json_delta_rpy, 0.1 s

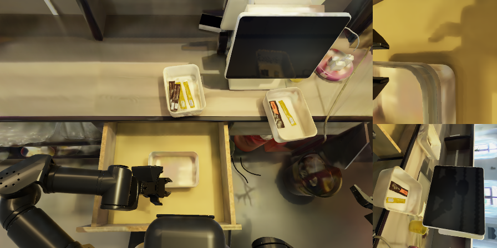R 252 -540 210, 84 46 -28, 48 -88 0, 105. L 246 56 -102, 9 -46 -89, 99 -1 11, 39. Camera 151 2 867, 37 -3 -93, -1 -100 2

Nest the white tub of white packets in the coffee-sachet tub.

{"left": {"position": {"x": -0.5, "y": 0.5, "z": 5.7}, "grip": 0.38}}
